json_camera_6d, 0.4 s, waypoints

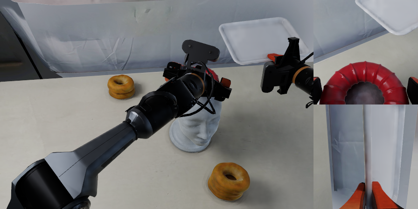R 355 -139 729, -17 -50 85, -7 -86 -51, 8. L 120 -75 625, 37 -30 88, 90 34 -26, 99. Camera 727, 0 -61 -79
{"right": {"position": [0.355, -0.139, 0.729], "rotation": [-0.983, 0.148, -0.107, -0.073, -0.855, -0.513], "gripper": 0.008}, "left": {"position": [0.120, -0.075, 0.625], "rotation": [0.223, -0.889, -0.399, 0.903, 0.343, -0.260], "gripper": 0.099}}

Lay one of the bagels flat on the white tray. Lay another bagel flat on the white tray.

{"right": {"position": [0.344, -0.142, 0.718], "rotation": [-0.989, 0.110, -0.103, -0.042, -0.859, -0.510], "gripper": 0.000}, "left": {"position": [0.086, -0.084, 0.585], "rotation": [0.203, -0.900, -0.385, 0.914, 0.315, -0.255], "gripper": 0.100}}
